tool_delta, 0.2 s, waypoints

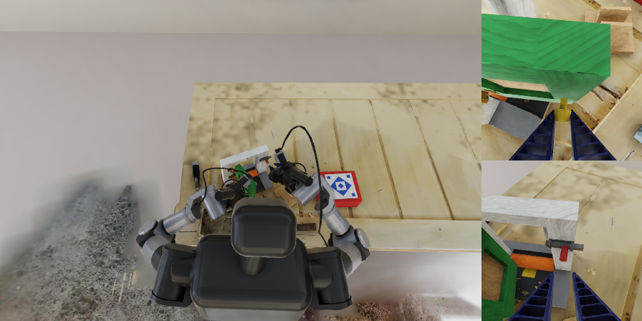R 125 1066 609, -41 56 72, 87 -1 50, 24. L 4 1156 506, 47 75 46, 68 1 -73, 19. Camera 1269, -1 86 51, 100 2 0

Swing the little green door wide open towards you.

R500500500500500500501 L481488482491496511496
